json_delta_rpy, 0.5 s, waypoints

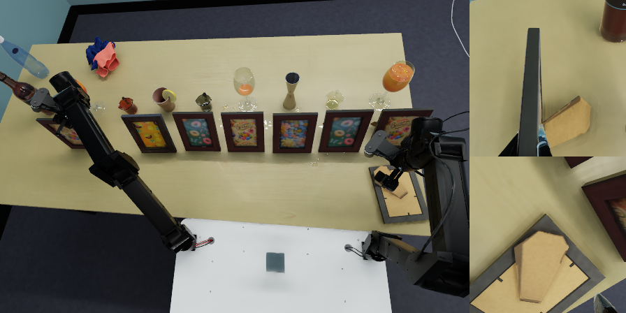R 237 -335 132, 14 5 -99, 78 -63 8, 82. L 384 752 182, -7 79 -60, 98 -6 -19, 13. Camera -14 11 943, 33 14 -93, 5 -99 -13

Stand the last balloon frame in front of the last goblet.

{"right": {"position": {"x": -10.7, "y": -31.6, "z": -15.4}, "rotation": {"roll": -0.7, "pitch": 5.5, "yaw": -4.2}}, "left": {"position": {"x": -4.8, "y": 2.1, "z": -8.6}, "rotation": {"roll": 1.6, "pitch": 3.1, "yaw": 2.0}, "grip": 0.00}}
